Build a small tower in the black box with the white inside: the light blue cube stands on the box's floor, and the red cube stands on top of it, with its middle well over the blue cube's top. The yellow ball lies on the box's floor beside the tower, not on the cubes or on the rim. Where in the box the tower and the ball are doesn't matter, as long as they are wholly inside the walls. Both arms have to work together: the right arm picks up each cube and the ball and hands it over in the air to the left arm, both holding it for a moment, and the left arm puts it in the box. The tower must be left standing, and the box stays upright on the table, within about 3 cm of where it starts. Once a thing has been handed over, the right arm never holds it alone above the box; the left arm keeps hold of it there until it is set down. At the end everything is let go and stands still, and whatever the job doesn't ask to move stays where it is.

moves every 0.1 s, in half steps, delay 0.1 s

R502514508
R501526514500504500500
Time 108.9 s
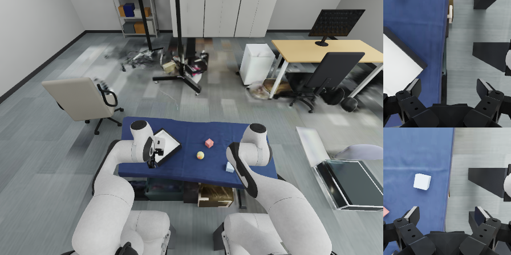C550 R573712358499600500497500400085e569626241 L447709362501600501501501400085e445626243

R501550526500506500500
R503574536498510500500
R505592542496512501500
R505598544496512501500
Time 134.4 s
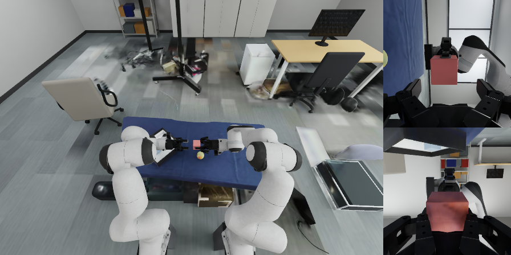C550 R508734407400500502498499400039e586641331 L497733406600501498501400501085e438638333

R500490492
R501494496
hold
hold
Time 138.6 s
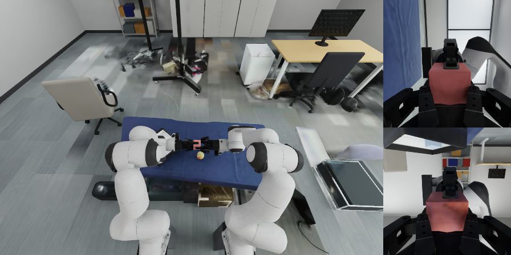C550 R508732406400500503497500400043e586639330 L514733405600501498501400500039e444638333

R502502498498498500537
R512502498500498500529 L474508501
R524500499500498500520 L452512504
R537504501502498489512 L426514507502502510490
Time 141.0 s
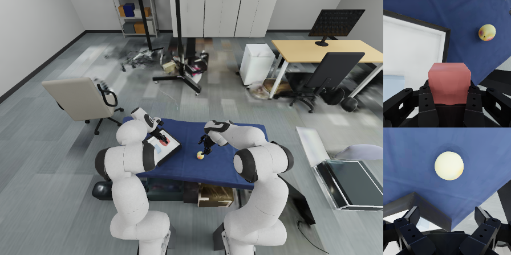C550 R516755409442581493522507403085e569631322 L449744420541590489573460445039e443630323

R510516510508498458500 L396536520517520552490
R511518512508500458500 L402550512515520550490
R511520512508500458500 L410562509515518550490
R509520512506500462500 L429576503511514541490
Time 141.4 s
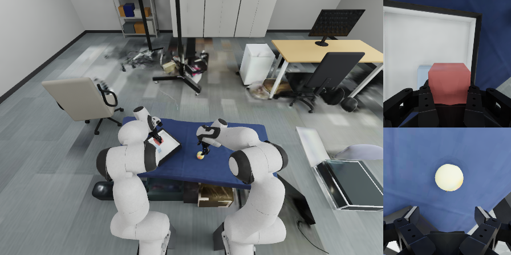C550 R516759410461592494527505404085e564631322 L435748424517598496574484435039e444630323

R509520512507500466500 L447582499507510531490
R509520514506502472500 L457580499501508522490
R510518516505502474500 L465574499499504516490
R510516516505502476500 L468564503497502513490
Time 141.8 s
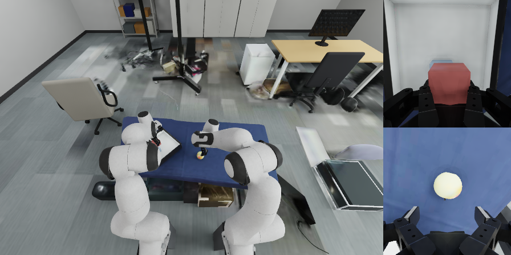C550 R516762410478597496530503405085e560632322 L430756424505600501572497431039e446631324

R508514517504502481500 L472556502498502509490
R508510517505504485500 L474548503496502509490
R508508517505504487500 L476544503497502507490
R508506517504504489500 L478538503497502507490
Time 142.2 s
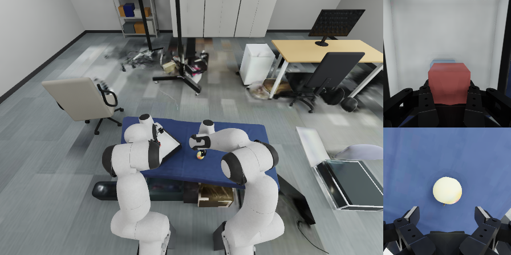C550 R517764410488599497532501405085e557633322 L429762424503600501572499431039e446633327

R507508515505504485500 L480538502497502507490
R507512515504502481500 L480538502497502505490
R507514513506502478500 L482540502497502505490
R505510513503504485500 L482536502497502505490
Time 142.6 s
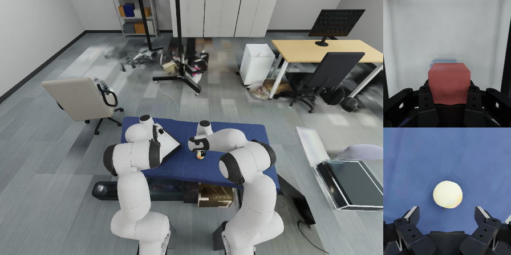C550 R517766410495600499534500406085e555634323 L429764424502600501572500431039e446634328

R505504513502504491500 L482532502497502505490
R507500513501506496500 L484526501
R511496514502506498500 L484524501
R511496512502506498500 L484522501
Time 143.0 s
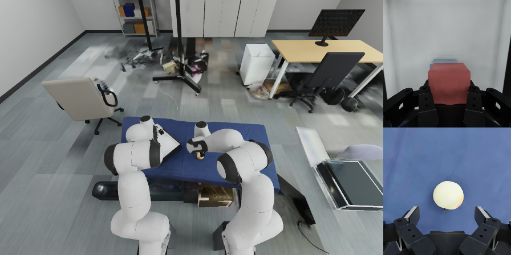C550 R517767410499600499534500406085e554634323 L428765424502600501572500431039e446635329

R510496510 L484522501
R508496509 L484520503
R503498505 L486516503
L487508505
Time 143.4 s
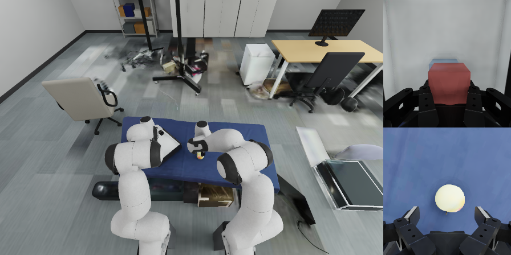C550 R518767412500600500532500405085e554635324 L428767424501600500572500431039e446635330

L491500506
L493498506
L496498503
hold
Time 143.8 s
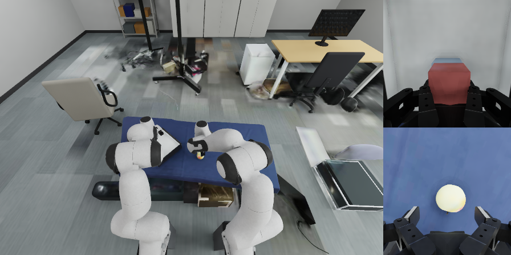C550 R518767412500600500532500405085e553635324 L426768425500600501572501430039e446636331

hold
L504498497
L504498497
L504498497
L504498497
L504498497
L504498497
L504498497
L502498498
hold
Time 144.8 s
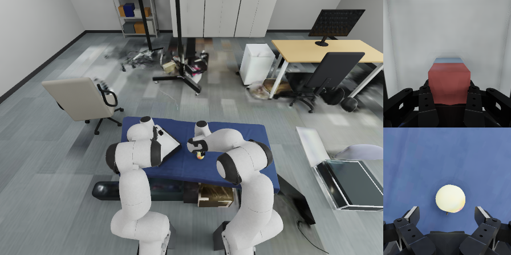C550 R518767412500600500532500405085e553635324 L426768425500600500572500430039e446636332

hold
R501510494 L500500498
R502522489 L499504496
R501548487 L497506495
R501570487 L497508495
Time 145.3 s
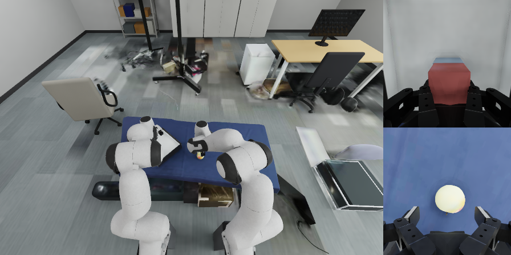C550 R518768412500600499532499405085e553635324 L426768425500600500572500430039e446636332

R500584492 L497508495500500500540
R501590496 L497508495500500500540
R500574498 L497508495500500500540
R498554500 L497508495500500500538
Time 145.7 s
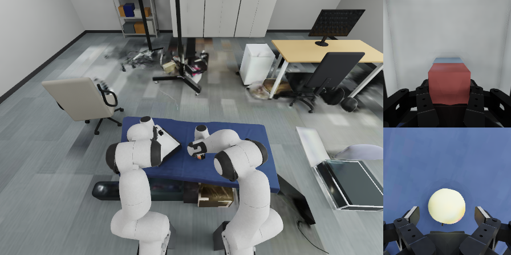C550 R518778410501600498532498405085e552639329 L426768425500600500571500430051e446636332

R497532505504502501460 L497508495500500500529
R495514507504502501460 L497506495500500500520
R496504509504502501460 L497490496500500500511
R496502511506502501460 L498474498
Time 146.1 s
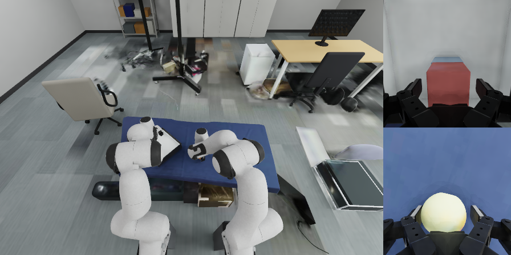C550 R519784409501600497532497405067e551642332 L426769424500600499571500430084e446636332

R498502509504502501460 L498444500
R497502507504502501460 L500414500
R497504507504502501460 L500410500502498498500
R497504507504500501460 L507400496495492487500
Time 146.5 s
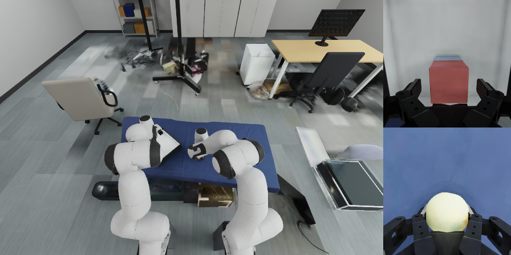C550 R518784410501600498532498405050e551642332 L426764424500600499571500429085e446635330

R498504502502500502460 L515398493491488477500
R500486500 L527404490487484466500
R500468498 L535410493486482460500
R500438498 L547426492485484458500
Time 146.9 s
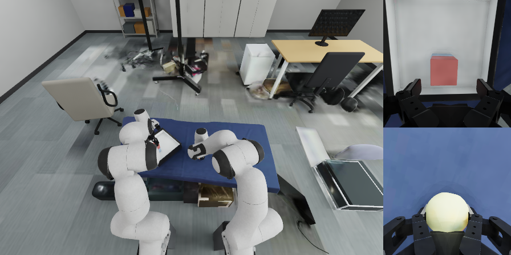C550 R518784411500600500532499405050e551642331 L427751423510599495574489434085e444631324

R499408496499500504490 L556438494486484460500
R500406492 L553456497489488468500
R501410485494504520490 L560464496489488466500
R500420480491506537490 L570466492486486462500
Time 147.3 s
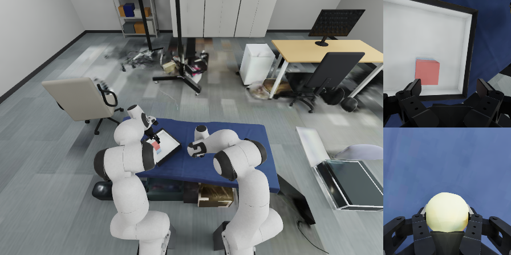C550 R517776413499600502532502405050e552639329 L433743421529595489575471441085e442630323

R501432473488506550490 L578470490485484458500
R506436470487506556490 L580476492485484456500
R504436469487506558490 L582482491483482457500
R495434468487504558490 L582486491483482457500
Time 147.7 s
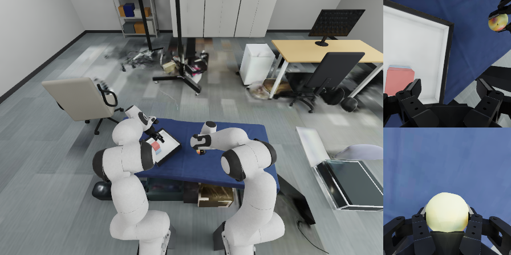C550 R517768414477597499525505403050e560636327 L444739417548587485572452450085e440630323

R489432468489502557490 L582488493483482457500
R483430469492502559490 L582488493480482455500
R481430469492504561490 L584488491480482455500
R479430470494504560490 L583488489480480455500
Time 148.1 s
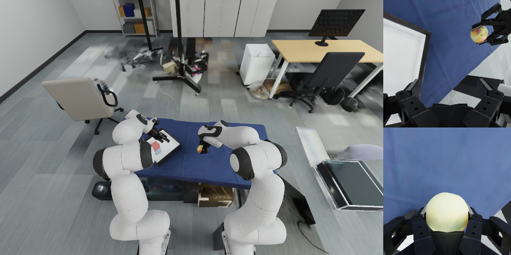C550 R517761413452587495519505402050e568634326 L456738415566573483562433460085e439632325

R480428472494504560490 L583486487481480457500
R478428472496504560490 L582486483479480457500
R476426474497506562490 L582484481478480455500
R475428477497506562490 L582484483478480455500
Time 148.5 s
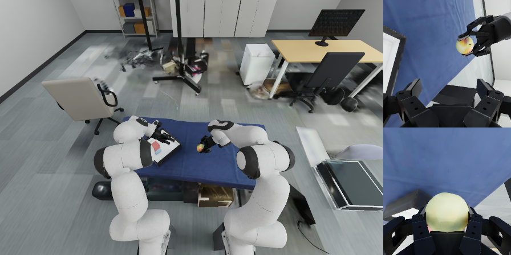C550 R515754411429570494513504401050e574634325 L468737413582555483549418471085e438634328

R473430479497506562490 L580484483478480455500
R472432481499506562490 L580484483478480455500
R470432484499508564490 L580482481478480455500
R470436486499508562490 L576482482479482457500
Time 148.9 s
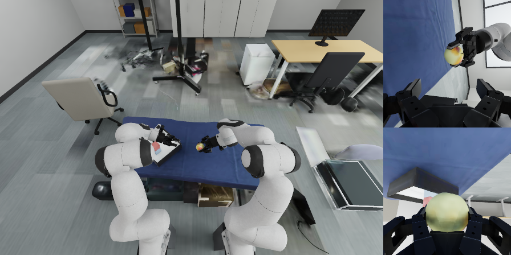C550 R514746408413549495507502400050e579634325 L480736410593535487532407483085e438635330

R476446491502508549490 L555484489485486466500
R478450492503506544490 L545486491488488472500
R478450494504506540490 L538484494490488473500
R478448494504506538490 L536484495491488475500
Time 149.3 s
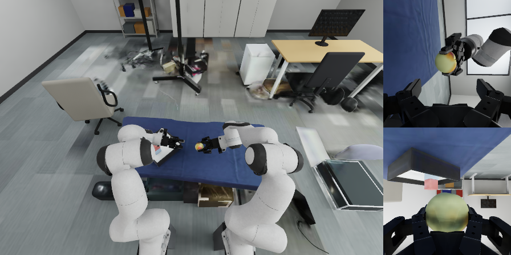C550 R512742407405529497503500400050e584637327 L489735408598519491518402492085e437637331

R483452495505506536490 L533486493491490477500
R485456497506506529490 L525488495494492481500
R487456497506506529490 L522490497496494482500
R487454497506508529490 L520488498497494484500
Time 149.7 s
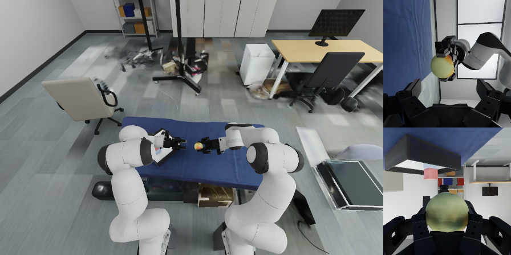C550 R510740406402518498502498400050e586639329 L493734406599510494510401497085e437638332

R485452497507508531490 L520488500497492484500
R487452497507508531490 L520490498495492485500
R487456497506508529490 L518490498497494484500
R491460498507506523490 L512492500498496488500
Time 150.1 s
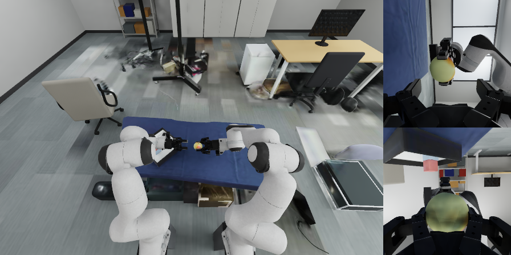C550 R509737406400509500500497400050e587640330 L496734406600505496505400499085e437638333

R492464500508506519490 L506492501498496490500
R494466501509506514490 L503492504500496492500
R494464501509506514490 L503490504501496494500
R494464501509504512490 L503490504501496494500
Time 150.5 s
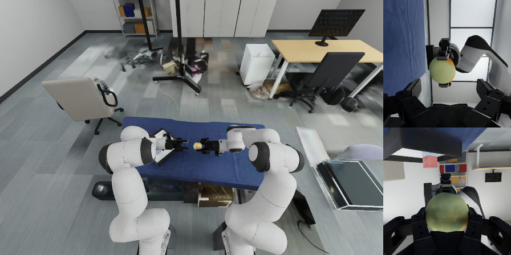C550 R509737405400506500500496400050e589641331 L497734406600503496503400500085e437639333

R494466501509504512490 L504490501501496494500
R496472501506504509490 L504492501
R500482498505504505490 L502496500
R500490498
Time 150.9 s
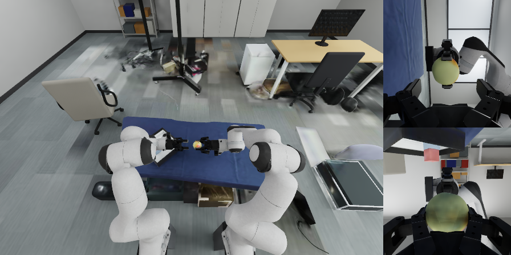C550 R508733406400501502498499400050e589641330 L497733406600501498501400500085e437639333

R501496496
R499498496
hold
hold
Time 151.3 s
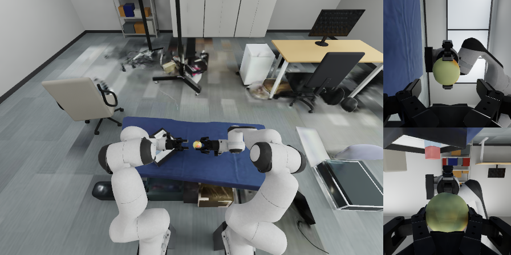C550 R508733406400499503497500400050e590641330 L497733406600500498500400500085e437639333

hold
hold
L512500500
L526502499
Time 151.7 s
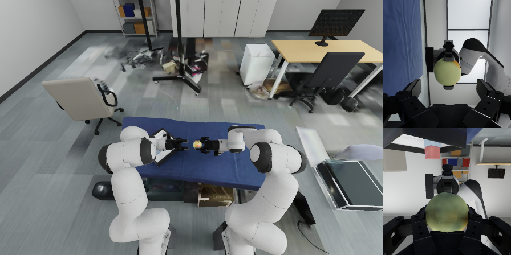C550 R508732406400500503497501400050e589640329 L497733406600500498500400500085e437639333

L551502500
L571506497
L582510499
L585514499
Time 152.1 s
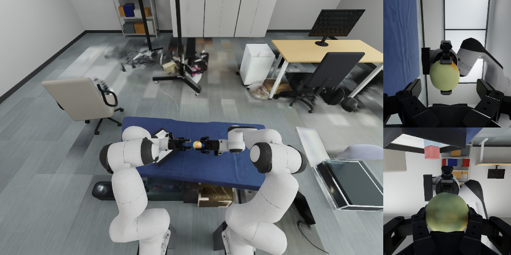C550 R508732405400500503497501400050e589640329 L503731406600497498497400500085e439639334

L569514500499500506500
L549514502499500506500
L527512503499500506460
L513514505499498506460
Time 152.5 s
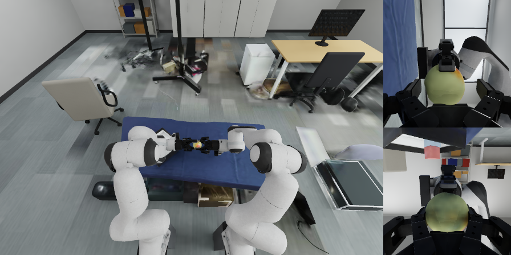C550 R508732405400500503497500400050e589640329 L514731405600497497497400500083e442639334

L506514507499498506460
L506514507499498506460
L507506505501498504460
L507504503501500504460
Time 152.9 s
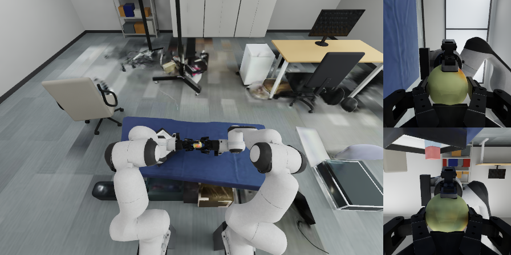C550 R508732406400500503497500400050e589640329 L514733405600498498498400501053e442639334

L507502503501500504460
L507502503501500504460
L507502503501500504460
L507502503
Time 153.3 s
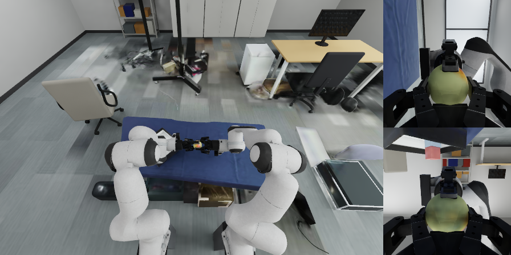C550 R508732406400500503497500400050e589640329 L514733405600499498499400501052e442639334

R498500500500498500535 L507502503
R498500500500498500535 L505500503
R498498498500498502535 L504500501
R502498500500498502527
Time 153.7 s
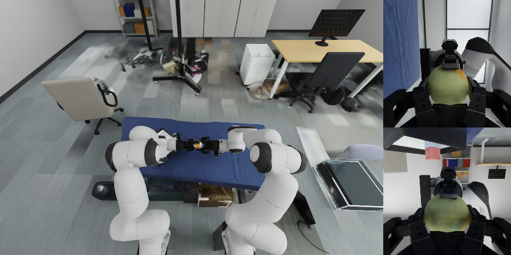C550 R508733405400501503497500400062e589640329 L516733405600500498500400500052e443639334

R519496502500500502519 L478500503
R536492505500500502510 L456502505
R556486505 L431506510504504511490
R574478501 L414510510508510519490
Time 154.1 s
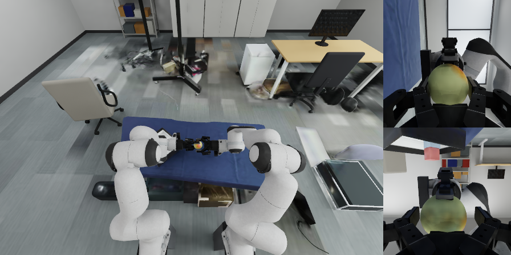C550 R508733405400501503497500400085e589640329 L514734406600501499501400500052e443638334

R585472497 L405514514512516530490
R591468495 L404518520514518538490
R591468493 L410524527515520544490
R588468490 L417530532514520546490
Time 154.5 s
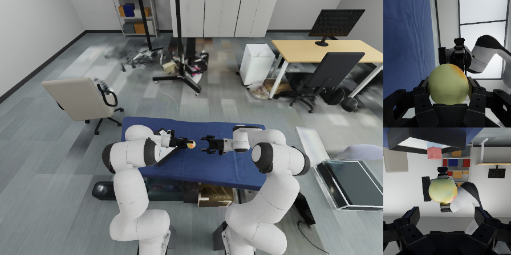C550 R518731406400500504496500400085e591639328 L501736409598516494516402491052e441637333

R585470488 L423534534514522548490
R583470489 L426540536514522548490
R575472488 L426544538514522548490
R565474490 L425548540512520549490
